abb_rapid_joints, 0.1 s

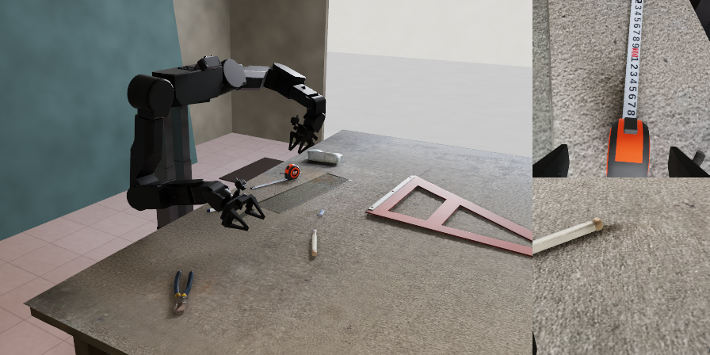R joints 4 4 0 -108 -6 -1 37, 437 -217 81, 91 3 -40, 2 -100 -4, 89. L joints 24 -81 -41 100 -14 -76 44, 231 383 131, -20 -64 -75, -96 29 1, 54. Camera 1326 -1475 791, -52 78 -34, 83 56 0
T_ROB_R: MoveAbsJ [4.0,4.4,0.1,-107.9,-6.3,-0.7,37.5], vmax, fine, tool0;
T_ROB_R: g_MoveTo 89.3;
T_ROB_L: MoveAbsJ [23.6,-81.0,-40.8,99.5,-13.5,-75.8,43.9], vmax, fine, tool0;
T_ROB_L: g_MoveTo 53.9;

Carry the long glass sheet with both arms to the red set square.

T_ROB_R: MoveAbsJ [4.1,3.8,0.4,-110.4,-7.2,-0.7,40.2], vmax, fine, tool0;
T_ROB_R: g_MoveTo 81.8;
T_ROB_L: MoveAbsJ [22.2,-82.0,-38.2,94.7,-1.1,-75.1,34.3], vmax, fine, tool0;
T_ROB_L: g_MoveTo 62.2;
